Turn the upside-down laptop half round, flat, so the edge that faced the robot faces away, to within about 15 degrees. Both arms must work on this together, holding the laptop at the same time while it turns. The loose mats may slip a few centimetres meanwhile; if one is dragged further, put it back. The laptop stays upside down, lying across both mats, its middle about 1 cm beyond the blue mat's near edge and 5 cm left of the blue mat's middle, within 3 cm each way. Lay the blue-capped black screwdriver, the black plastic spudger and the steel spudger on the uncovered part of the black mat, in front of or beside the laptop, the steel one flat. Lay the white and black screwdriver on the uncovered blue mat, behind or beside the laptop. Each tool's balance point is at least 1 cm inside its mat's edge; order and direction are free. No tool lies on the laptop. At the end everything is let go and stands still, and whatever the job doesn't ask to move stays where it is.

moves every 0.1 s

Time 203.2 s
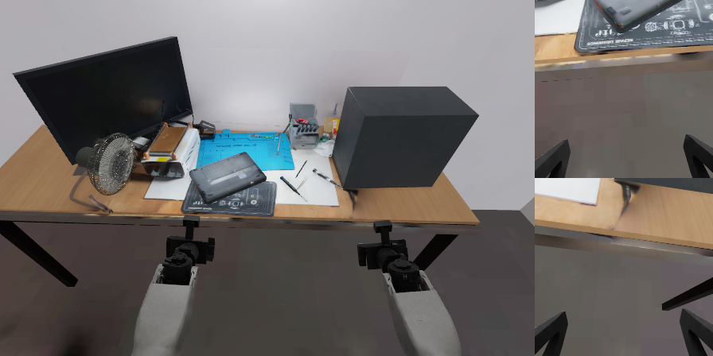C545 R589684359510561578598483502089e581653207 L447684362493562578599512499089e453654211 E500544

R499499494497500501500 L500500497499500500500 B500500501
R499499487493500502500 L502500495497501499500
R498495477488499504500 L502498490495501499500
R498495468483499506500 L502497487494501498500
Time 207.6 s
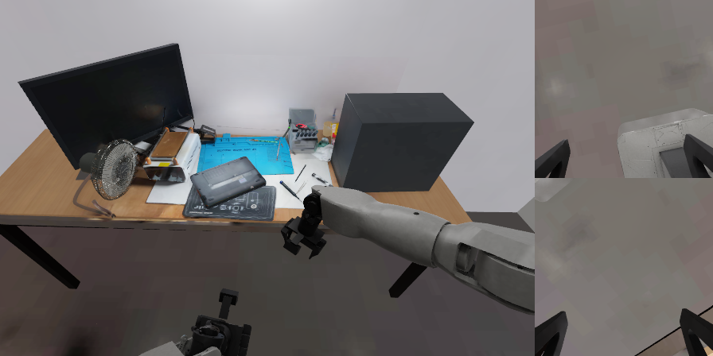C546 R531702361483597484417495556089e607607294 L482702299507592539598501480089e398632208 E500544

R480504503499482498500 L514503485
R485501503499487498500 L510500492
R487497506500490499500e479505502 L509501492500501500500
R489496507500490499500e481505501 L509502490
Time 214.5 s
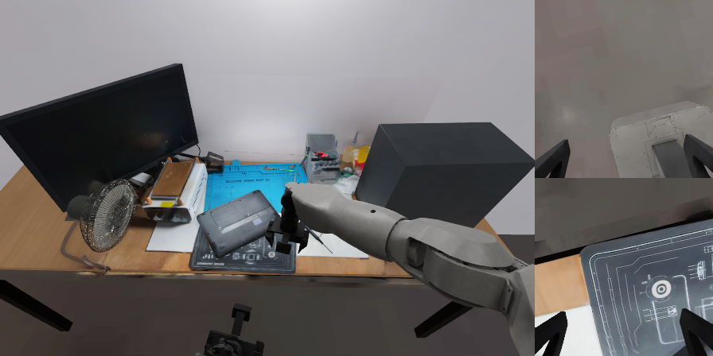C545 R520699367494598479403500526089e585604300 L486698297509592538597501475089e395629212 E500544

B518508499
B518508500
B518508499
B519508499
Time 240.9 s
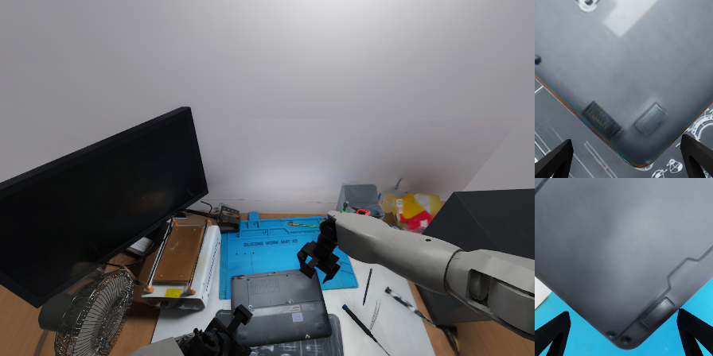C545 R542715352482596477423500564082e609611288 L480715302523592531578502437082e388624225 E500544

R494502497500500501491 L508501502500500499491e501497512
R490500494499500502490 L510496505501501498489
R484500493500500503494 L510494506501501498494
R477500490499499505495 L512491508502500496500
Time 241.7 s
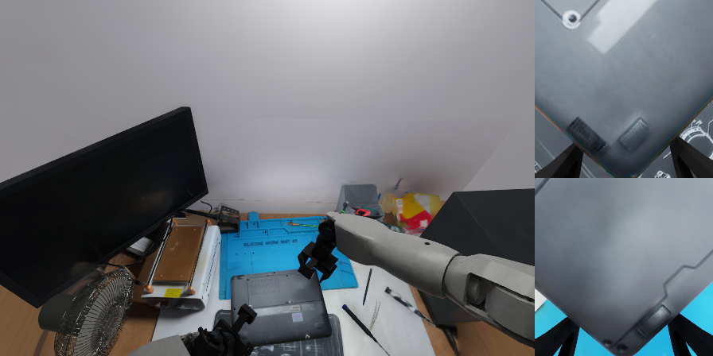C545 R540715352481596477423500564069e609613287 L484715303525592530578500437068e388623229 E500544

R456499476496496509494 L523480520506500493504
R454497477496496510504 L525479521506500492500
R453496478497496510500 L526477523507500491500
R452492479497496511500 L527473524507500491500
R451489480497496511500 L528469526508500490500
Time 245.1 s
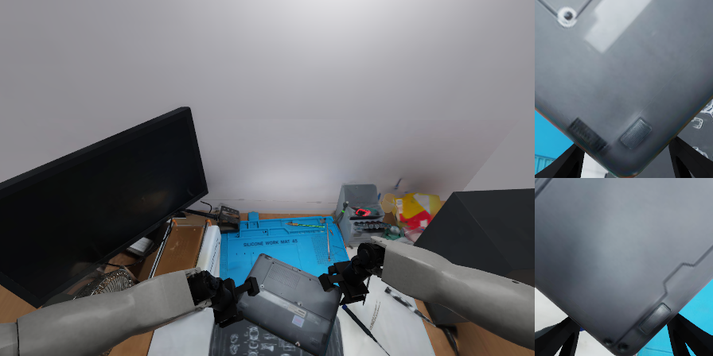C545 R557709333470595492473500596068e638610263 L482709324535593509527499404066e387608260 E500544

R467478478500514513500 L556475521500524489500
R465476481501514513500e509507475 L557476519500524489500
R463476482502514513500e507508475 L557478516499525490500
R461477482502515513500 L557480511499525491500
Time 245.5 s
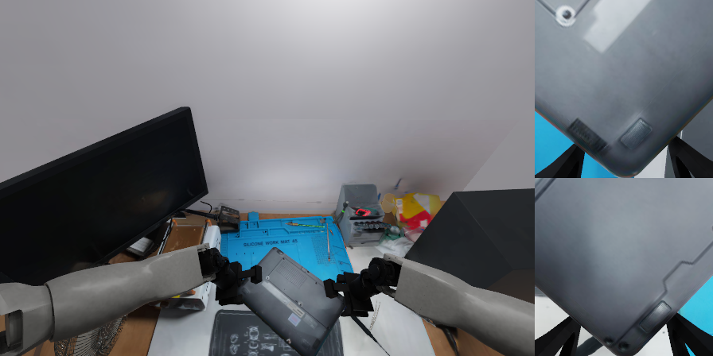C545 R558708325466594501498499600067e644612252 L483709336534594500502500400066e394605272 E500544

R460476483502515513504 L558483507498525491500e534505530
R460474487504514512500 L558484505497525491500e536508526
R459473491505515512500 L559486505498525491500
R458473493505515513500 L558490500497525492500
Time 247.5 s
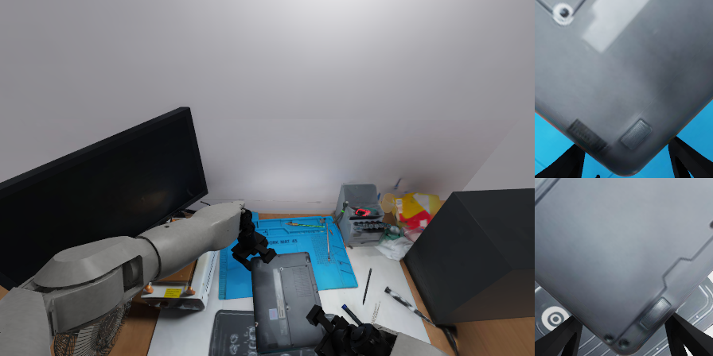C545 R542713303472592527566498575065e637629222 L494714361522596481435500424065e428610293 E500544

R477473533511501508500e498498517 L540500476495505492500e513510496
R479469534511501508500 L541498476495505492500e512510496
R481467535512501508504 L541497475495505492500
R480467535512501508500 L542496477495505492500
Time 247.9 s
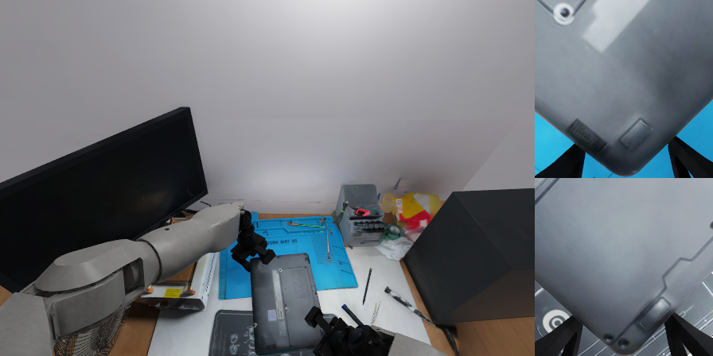C545 R542714303472592527566498575064e637628224 L493714361522596480435500424065e428611292 E500544

R480467535511501508500 L542496476495505492500
R481467535511501508500 L542496476495505492500
R480467535511501508500 L541496476495505493500
R480467535511501508500 L542496476495505493500
R481468534511501508500 L542496476495505492500
R481469534511501507500 L541497476495505493500
R482471533511501507500 L540499475495505493500
R484475530510501506500 L538501475495505493500
R486478527509501506500 L535503474495505494500
R488482522507501505500e501495513 L530503478496504495500
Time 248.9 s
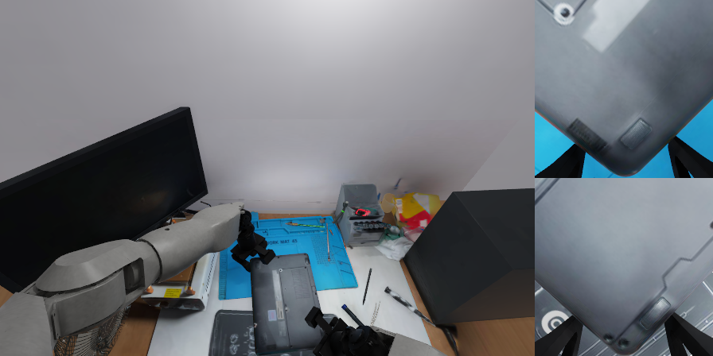C545 R542715303471592527566499575064e637628224 L493715361522595480435500424065e428612292 E500544

R490485517505501504500e502494514 L525503482497503496500
R493487513504500503500 L519502487498502497500
R494491507502500502500 L514501492499501498500
R497494502501500501514 L509501496500500499514
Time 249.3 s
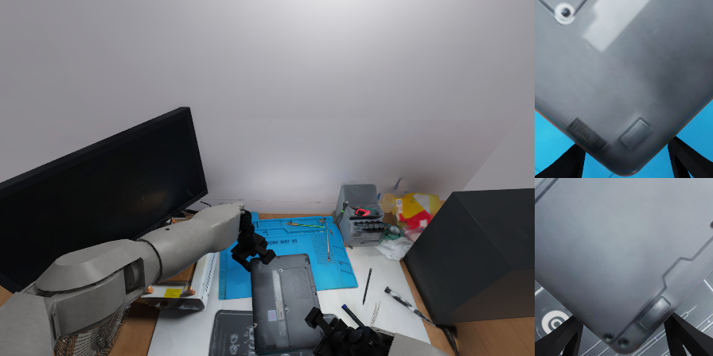C545 R542715302471592527566499575065e639627226 L493715361522596480435500424066e428611292 E500544

R499497497499499500513 L504500501501500500512
R501495494498499500522e508491508 L500495503501500500521
R505493494498500499514e510488508 L494490506501499501514
R507483498499500499508 L495482505501499501508
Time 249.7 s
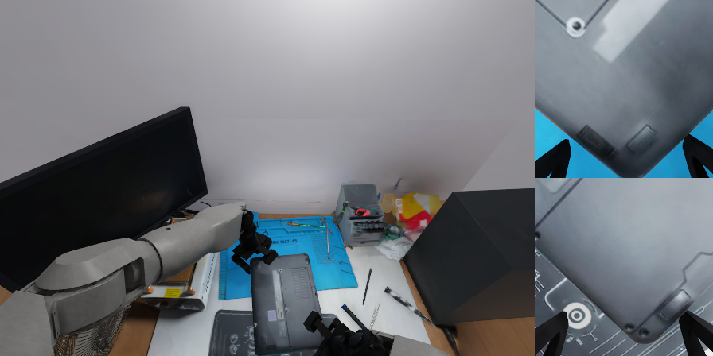C545 R541713299470592524565501576088e640625228 L495713361523596481434501425088e428611292 E500544

R507476505 L495477504
R504479504 L495481502
R503485502e509488509 L498486501
R504490503500498500500e510486514 L499491497500499500500
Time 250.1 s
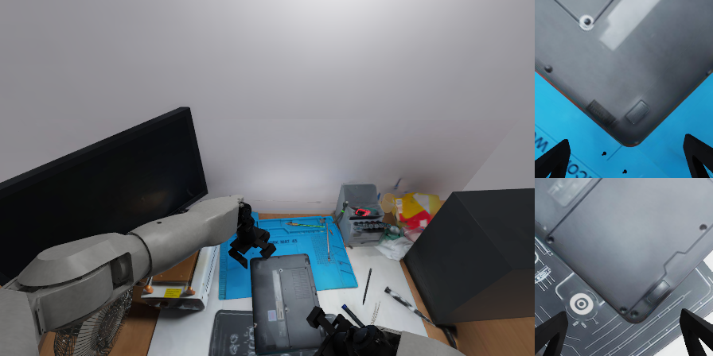C545 R541707299470592524565502576088e644622229 L493707362522596482435501424088e423608292 E500544

R507490508501497499500 L498493494499497500500
R513489519502494499500 L492493489499492500500e482502488
R515490520501489499500 L486494485500489500500e473503482
R521492528501485499500e515469535 L478500475499485500500
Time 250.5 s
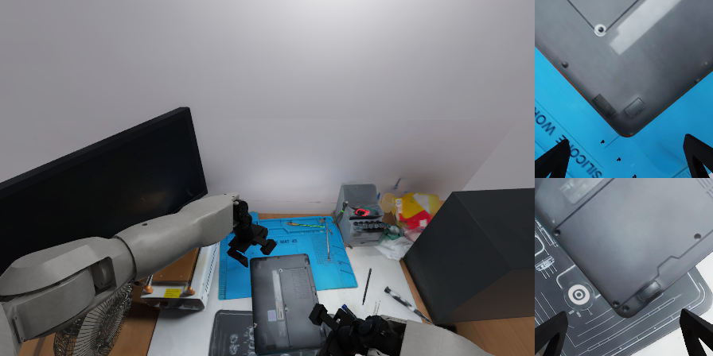C545 R544704302466592519555503584088e647616236 L492701360525596486445503417088e416608289 E500544

R526493537502483498500e513467539 L473506466498482501500
R527493543502479497500e509468543 L475506463498480500500
R528493549502476497500e505469545 L478504463498480499500
R526493554502474496500e499472547 L484502463499480498500
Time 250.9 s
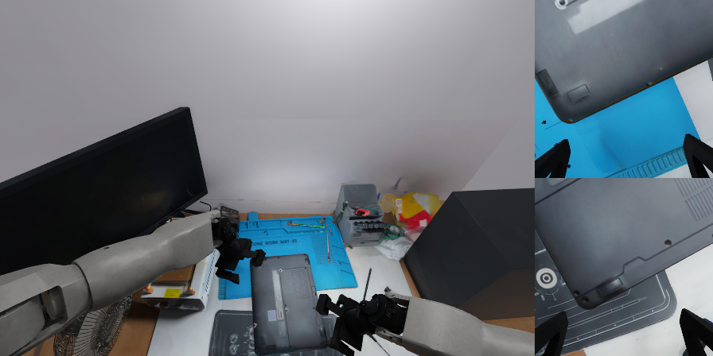C545 R549704310464592512537502593088e649609246 L483702348529595493470502404088e402609277 E500544

R525493557502472496500e494475549 L487503460499480498500
R521493560501471495500e488478551 L491504457498480498500
R516493562501470495500e482482552 L494505456497481498500
R507492563502470496500e476487553 L498505457498481498500
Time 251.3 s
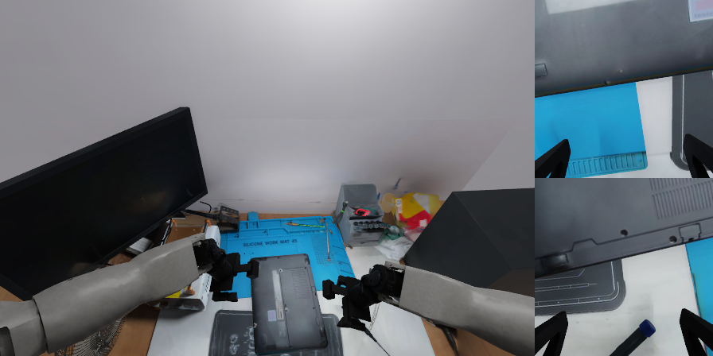C545 R556705323465594501508502600088e647604259 L480702335533594502500503400088e391611263 E500544

R502491562502471496500e472490551 L501504457498481498500
R496491559503473496500e468494547 L504504455498481498500
R489491553503478497500 L505505454498481498500e492515454
R483494543502480499500 L509505455498480497500e496518453
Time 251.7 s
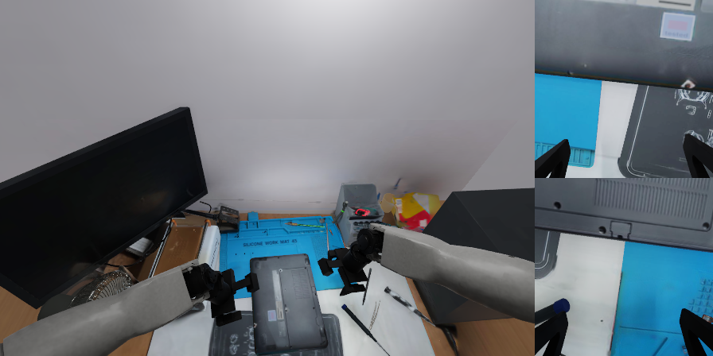C545 R556704344471595492473500596088e636602276 L481702324534593512525503403088e387615249 E500544

R480496535501480499500 L513505453499478497500e500520450
R478496534501480500500 L519505450498476497500e506524447
R476496534501480500500e460507525 L523505447498474498500e512528442
R475494532502482500500e461508521 L527505449498474498500e519532442
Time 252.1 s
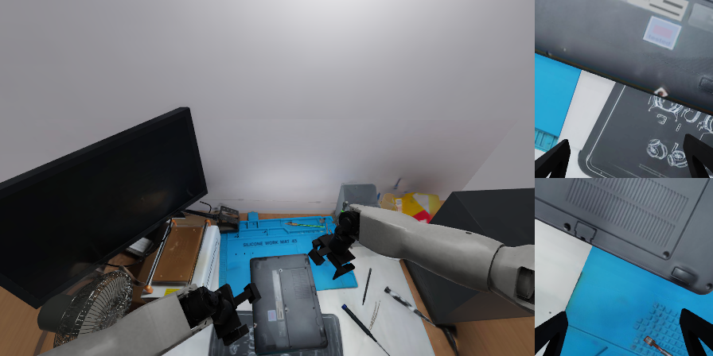C545 R549703356476596484446501584088e622603287 L484703315532592521547504412088e387621236 E500544

R474496524501485501500 L531504452498475498500e525533445
R480500514500487500500 L532503455497478498500e527531449
R488499508500493500500 L524503463497484498500e519521465
R490497509500495500500 L521503470497488499500e516516473
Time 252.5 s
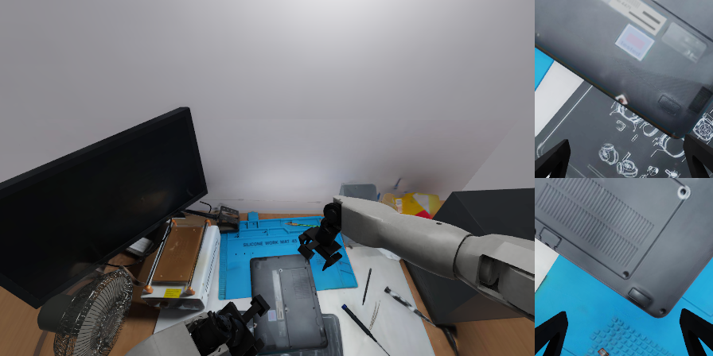C545 R541704360477595480434500575088e612605292 L491703304528592528566503425088e393628224 E500544

R493496510501495500500 L517502478497493499500
R492496512501495500500e485503504 L513500488499494499500
R490496509501495500500e485504503 L510499493500495499500
R488498505500495501500 L511500490499496499500e502500502
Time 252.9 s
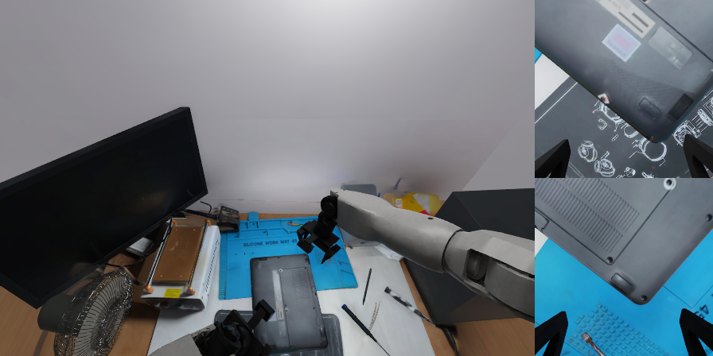C545 R540703364479596479429500570088e607605294 L494703301525592530573502431088e397632218 E500544

R493501501500496500500 L509501489498497499500e496496509
R493499503500497500500 L508498494499498499500
R494498506500497500500 L501495504502496501500
R495498506500497500500 L504498498500496500500
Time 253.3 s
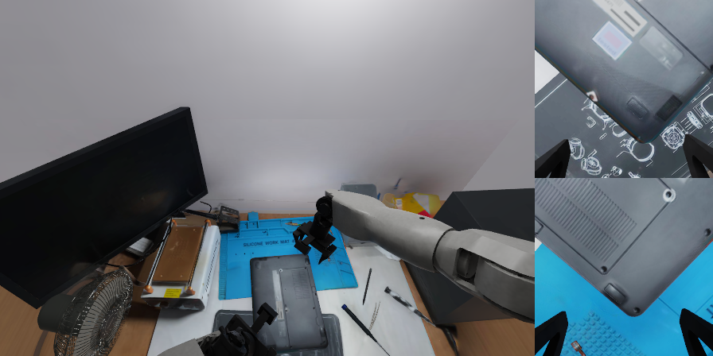C545 R538704364480595478426500567088e604606295 L495703301524592532576503435088e397632220 E500544

R494497504 L508501491e498497506
R496496503 L509501490e496495509
R499496502 L503498498
R500497502 L494496508
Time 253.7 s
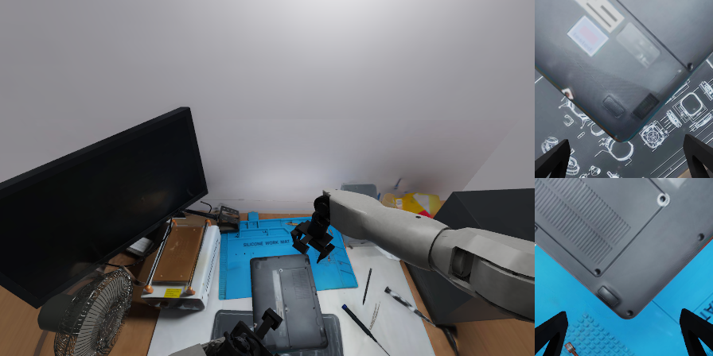C545 R537704365480595477425500566088e602606295 L499704297526592529576499435088e397632220 E500544

R500497502 L497498503
R500497502
R500498501
hold
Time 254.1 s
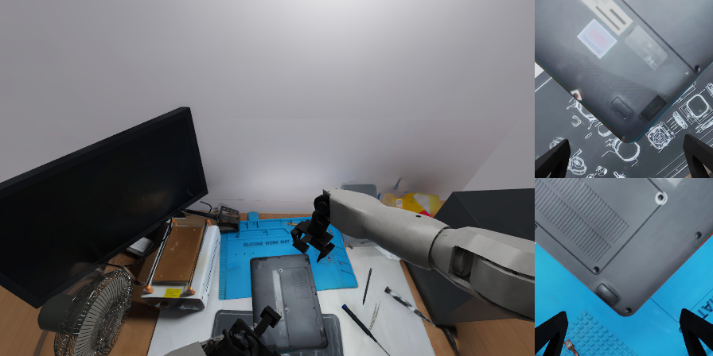C545 R537703365480595478425500566088e602606296 L498704298525592530576500435088e397632221 E500544

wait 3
R499504501 L501503499
R499508501 L501506500
R498513501 L501511501e497495513
R496516501500499500500 L500515503e496494517
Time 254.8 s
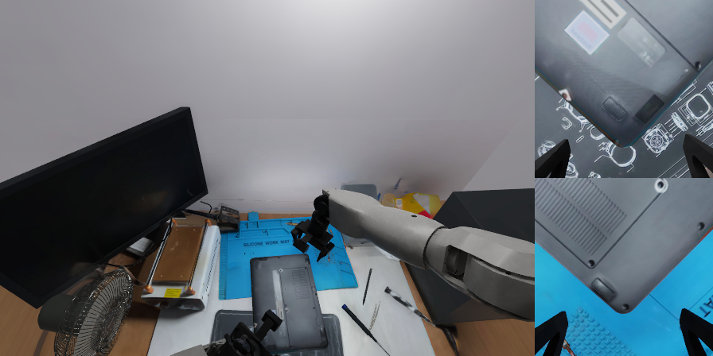C545 R537706367481596478425500566088e599607296 L500708296526592528576499435088e397632222 E500544

R496520498 L499515506
R495521497 L494515510
R496517497 L498513505
R498513497 L502510500e499496514
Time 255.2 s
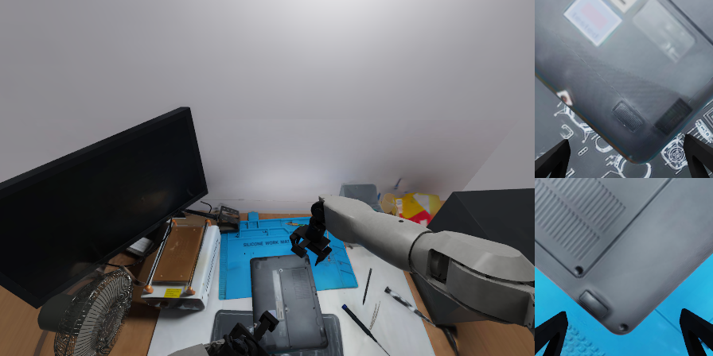C545 R537713367481596478424500565088e594610296 L497714298524592530576501435088e397631226 E500544

R497508497500500501494e494508495 L503506501500499500494e498494516
R497505497500500501494e496507495 L502501507501499500494
R494505492499499501488 L502498510501499499488
R493504490499499501489 L502497510501499499489
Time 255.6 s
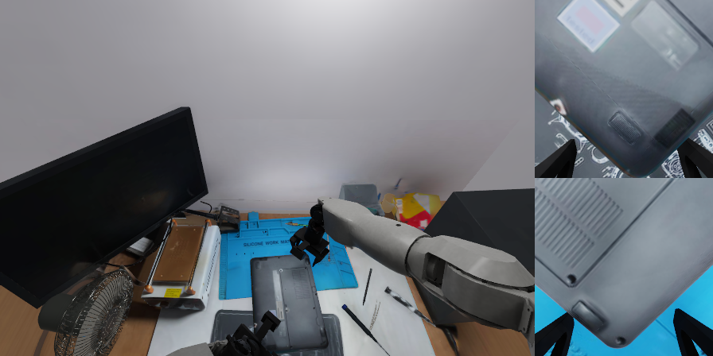C545 R536715366481596478424500565076e592612295 L498715299524592531577501436076e397630230 E500544

R490503488498499501490 L503494512502499499490e499495513
R490504487497499502500 L503492516504498499495e498494516
R486505483497498503495 L503488525506498498494
R483506481496498503500 L503485529507497498500
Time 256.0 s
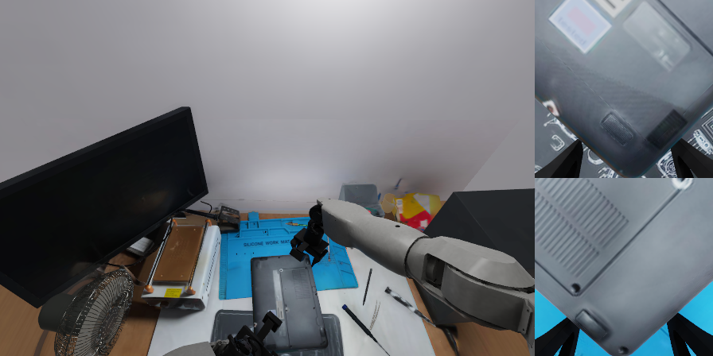C545 R536715365481595477423501564068e592612294 L499715299524592530576501435068e396629233 E500544

R480507478496497503494 L503483534509496497494
R476508474495496504494 L504480539510496497488
R474508473495496505494 L504479542511496497488e502496516
R473508471495496505504 L504477545512495497488e501495518
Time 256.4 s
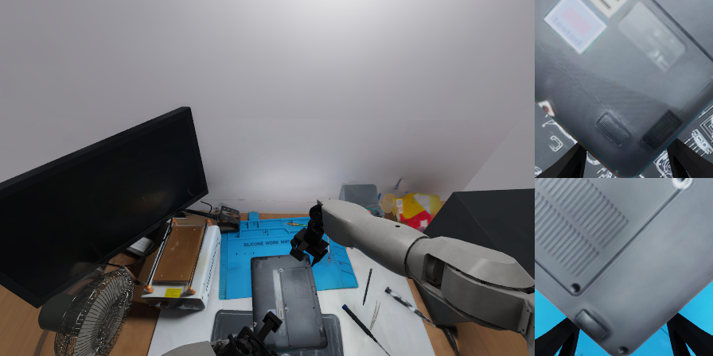C545 R536715365481595477424501564068e592612294 L499715298525592530576501435063e396629234 E500544

R472506472495496505500 L505475547512495497494
R470505473495496506500 L506473548513495496494
R470501474495496506500 L507470549513495496494
R469497475495496506500 L509465550514495495504
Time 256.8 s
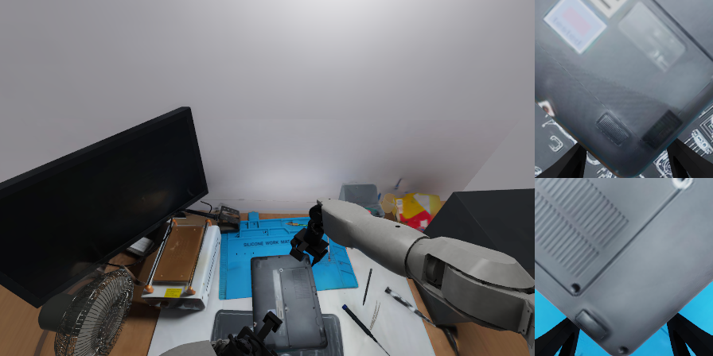C545 R536715365482596477424501564068e593612294 L499715298525592529576501435063e395628236 E500544

R468492476495496506500 L509461550514495495500
R468487476494495507500 L508457551514495496500e499493518
R469484476494495507500 L508453551514495496500e498491519
R470484478495496507500 L508452552515495495500
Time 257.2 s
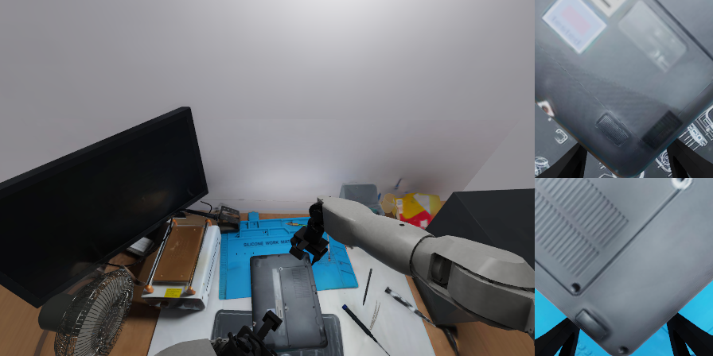C545 R535712365481596478424500565068e595611294 L499712298524593529576501435062e394626237 E500544

R470488477495496506500 L508456551515495495500
R470492475494495506500 L509460549514495495500
R471496475494495506500 L509462549513495495500
R471497475494495506500 L509464549514495495500e502496515
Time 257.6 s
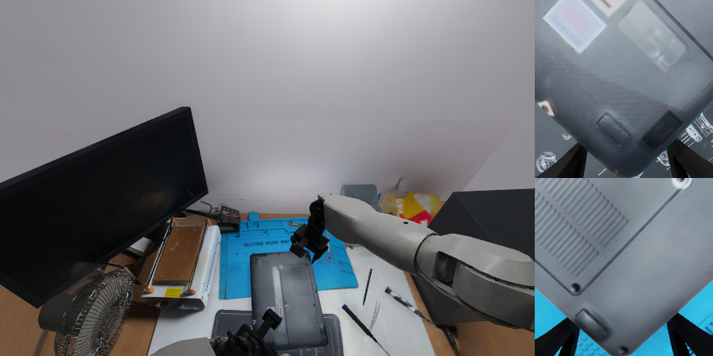C545 R535710365482596477424501565068e597610295 L499710299524593529576501435062e393625238 E500544

R470497476494495507500 L509465550514495495500
R470497475494495507500 L509465550514495495500
R470498475494495506500 L509465550514495495500
R470498475494495506500 L509465549514495495500
R470498475494495506500 L509465549514495495500
R470498475494495506500 L509465549514495495500
R472497475494497506500 L508463549514496495500
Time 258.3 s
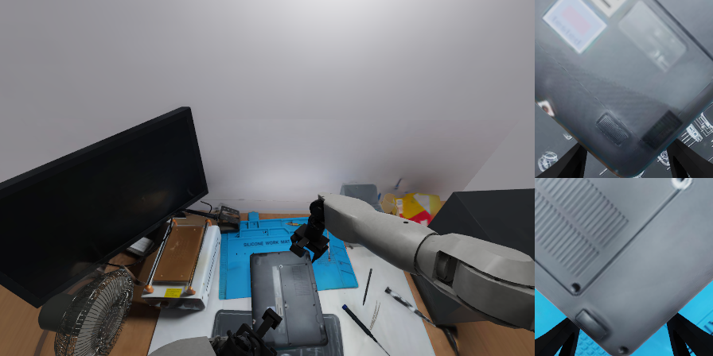C545 R535709366482596477424501565068e597610294 L499710299524593529576501435062e392624239 E500544

R474495476494498507500 L506461549514498495500
R476495474494501507500 L505462552514501496500
R478497473495503507500 L505464554513503496500
R479498470494506507500 L505465555513507495500e494481530
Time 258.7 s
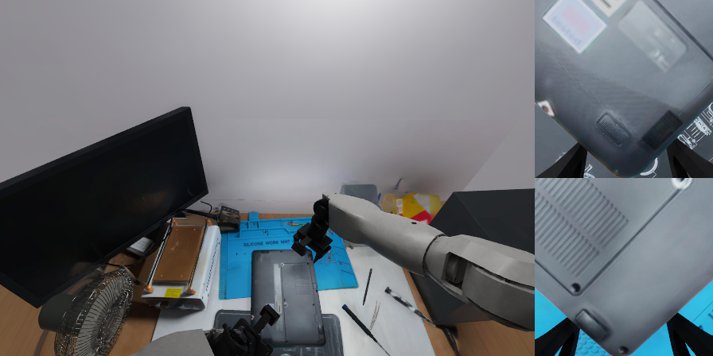C545 R538708365480596479429500570068e601610293 L496709301526593527571501429062e390621242 E500544

R479498467494508507500 L506466555512509495500e493478533
R479496466494510508500 L505465559512513495500
R478493466494512509500 L508463561513515494500
R477491464494513509500 L512463561512517494500
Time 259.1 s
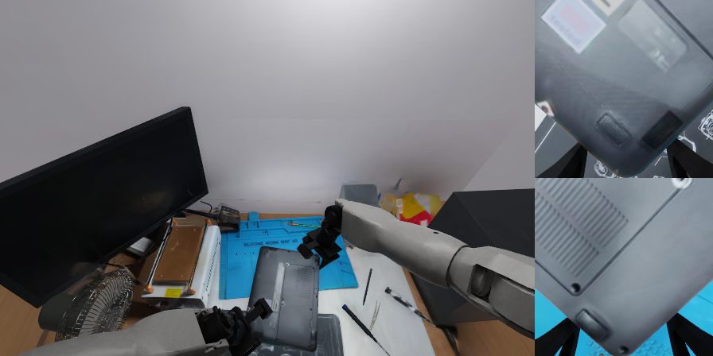C545 R544708361476596484445500584068e611611287 L490709307529593520554501416062e386613251 E500544

R475491462494513509500 L516464558511518493500
R473490462494513510500 L521465556509519493500
R471489461494513510500 L525465554509520493500
R468487462494513511500 L530465553508520493500
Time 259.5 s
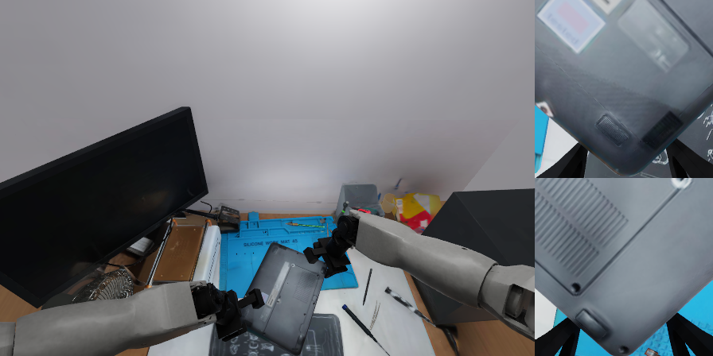C545 R548709355473596489466501594068e621612280 L484709315530595511534500406061e385605260 E500544

R467485463494512512500 L535466550508521493500
R466484462495512513500 L539467548507522493500
R465483462495512513500e514512472 L542468544506523492504e522497531
R463483463495512514500 L546471540505522492500e524503526
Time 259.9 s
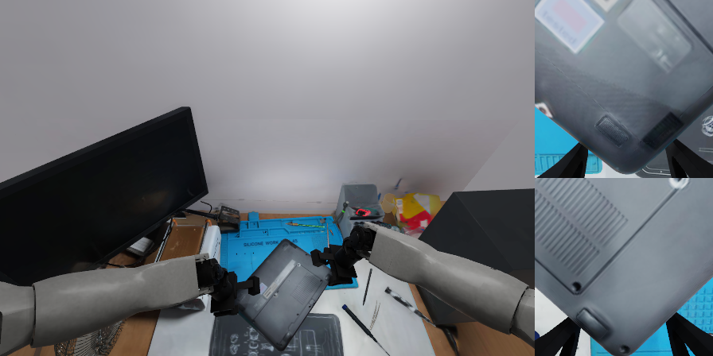C545 R553708348467595499495499600067e630614269 L479708328525597502505501400060e389600272 E500544

R460484464496511514500 L548476533505521492500
R457485465496508514504 L550480525503520492500
R455486467497506513500 L552479523503519491500
R453483477498500513500 L554476519504513489500e521512510
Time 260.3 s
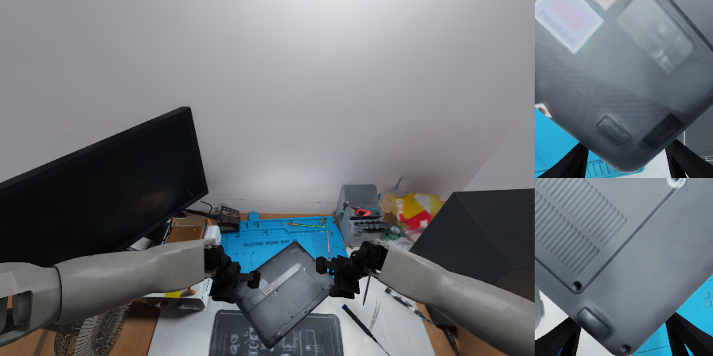C545 R555710341466594505515500599066e635617259 L478709336521598497486500401060e395600278 E500544

R452481481498498513500 L554478515503511489500e520517505
R451482482498499514504 L554484510502510489500
R449482480498498514500 L553486505502509489500
R449484481498497513500 L554484502501508489504
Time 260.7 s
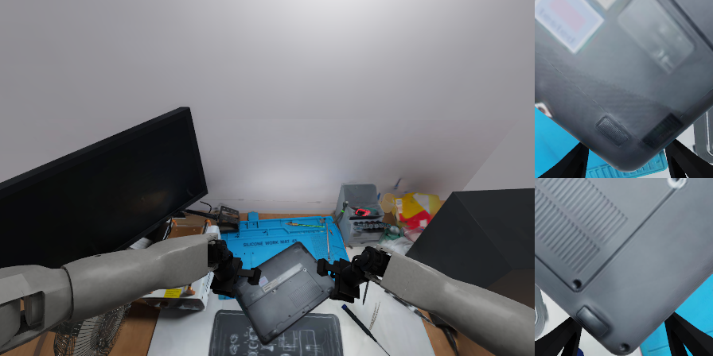C545 R555712339465593508521500598065e636618256 L478711339520598496479500402060e397604278 E500544

R449483484498496513500 L555483504501508488500e518511506
R449481488499496513500 L555481507502507488500e518512505
R448481489499494513500 L555483503502506488500
R446484488499493513500 L554485499501505488500
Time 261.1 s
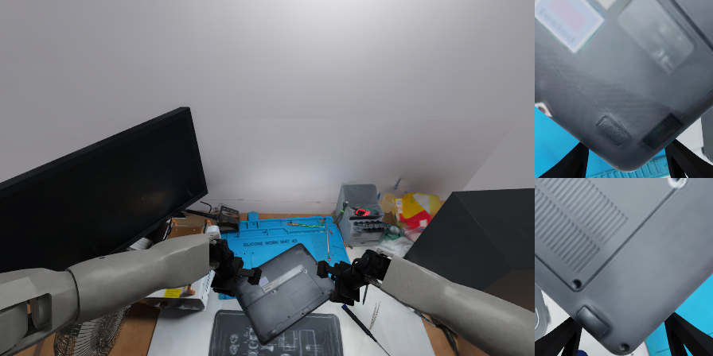C545 R555713338466594508524500597065e636619255 L478713340520598496477500403059e399606277 E500544

R446483488499493513500 L553484500501505488500
R446481489499493513500 L553482501502505488500
R447480490500493513500 L554480501502505488500
R447479490500493513500 L554479502502505488500e513507505
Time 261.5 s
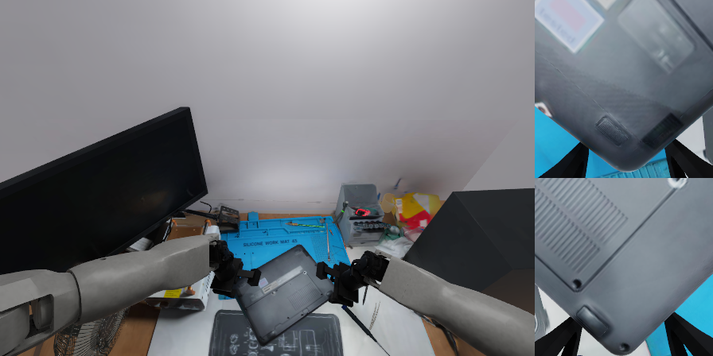C545 R555714338466594508524500597065e635620255 L478714340519598496477500403059e399607277 E500544

R447478490500493513500 L554479501502505488500e513507505
R447478490499493513500 L554479500501505488500
R447478489499493513500 L554479500501505488500
R447478490499493513500 L555478501501505488500
R448477490499493513500 L555478501502505488500
R447477490499493513500 L554478501502505488500
R448479489499493513500 L554479500501505488500
R449481488499493513500 L553481499501505488500
R452485486498494512500 L550485497501504489500
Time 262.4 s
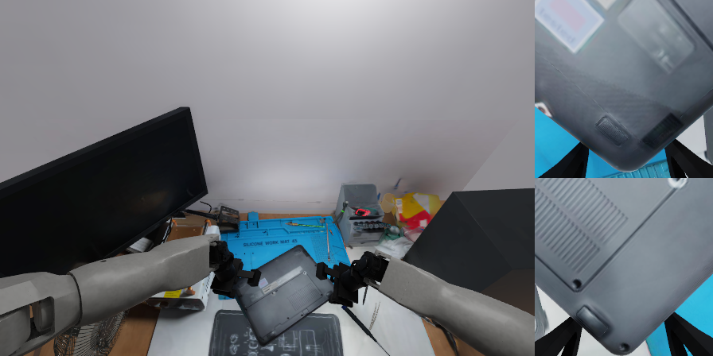C545 R555715338466594508524500597065e635620255 L478714340519598496477500403059e399608276 E500544

R455488484498494511500 L547489496501504490500
R461489487498495510500 L540490497501504492500
R467489490499495508500 L533492498501503493500
R473490493499496507500 L525495500500502495500
R479492495500497506500 L518497500500501497500
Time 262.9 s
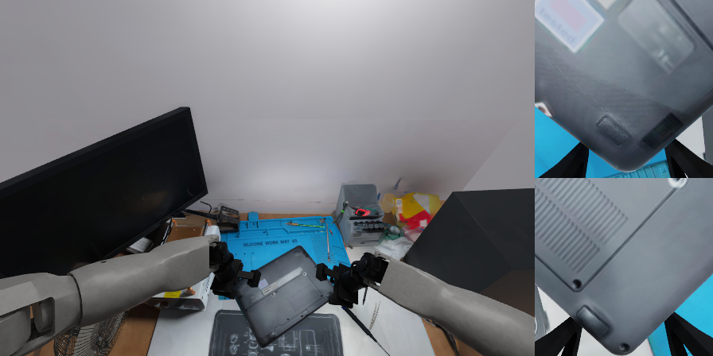C545 R555715337466594508524500597065e635620255 L478715340519598495477499403059e400608276 E500544

R484493496500498504514 L511498501501501498514e505505498
R489495498500499503500 L505499503501500499514e503505496
R491495498 L502493502501499500519
R494496500500499502491 L499488498499499500511
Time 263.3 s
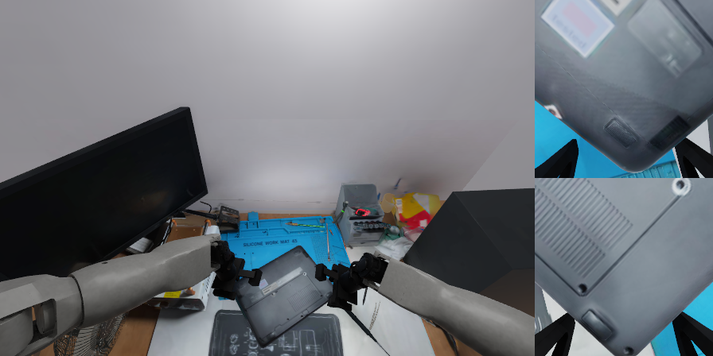C545 R554715337465593508523500597076e635620255 L479714340520598496476501403078e400608275 E500544

R492495500500499502494 L498476501500500500506
R490494498500499502494 L496468503
R484492496500498504500 L496466506
R479490496499498505500 L499469506
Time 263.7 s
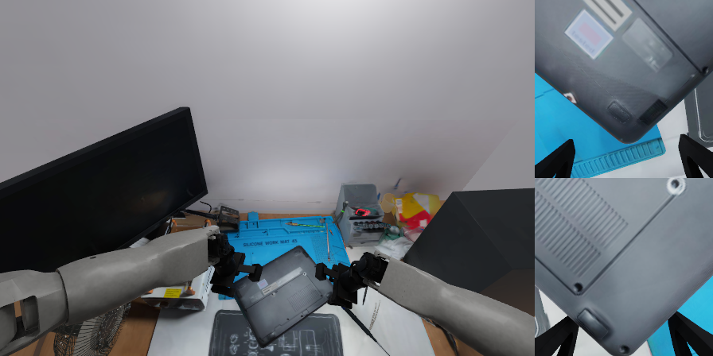C545 R554715338465593508523500597070e635620255 L479704340519598496476501403081e396605275 E500544

R477489495499497505500 L502478502
R474489495499497506500 L503484500
R472489495499497506500 L503487501
R470489495500497505500 L503487502
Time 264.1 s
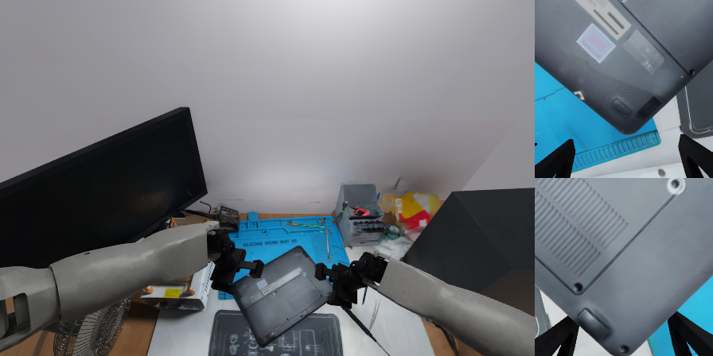C545 R554715337465593508523500597070e634620255 L480699340519598496476501403081e395603276 E500544

R468489495500497506500 L502487503
R466489495500497506500 L502487502
R466489495500497506500 L503487502
R468489495499497506500 L503488502
